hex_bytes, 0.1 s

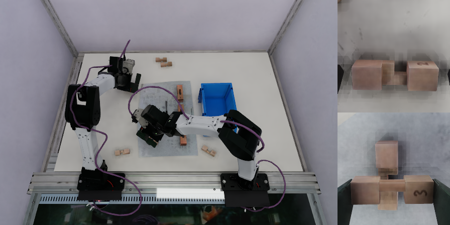R -94 901 367, -55 81 19, 42 7 91, 65. L -225 928 660, 18 81 56, 95 -1 -30, 87. Camera 948, -1 88 48, 100 2 0

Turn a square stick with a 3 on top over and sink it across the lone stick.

808803818800800800BB38028017FD800800800000
